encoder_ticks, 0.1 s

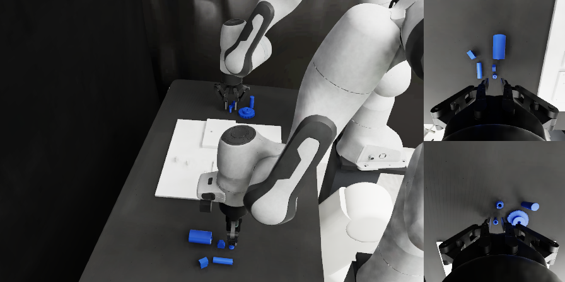R joints -5 19 -15 -140 12 158 13, 452 -426 36, 0 0 -100, -100 -4 0, 28. L joints -16 3 6 -159 -1 162 -56, 380 188 61, 0 0 -100, 4 -100 0, 32. Camera 345 798 880, 11 -76 -64, -99 -15 0
1995,2268,1878,460,2187,3845,2197,28,1871,2083,2115,241,2036,3890,1416,32

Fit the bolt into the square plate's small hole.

1991,2271,1881,464,2190,3843,2194,28,1871,2083,2115,241,2036,3890,1416,32
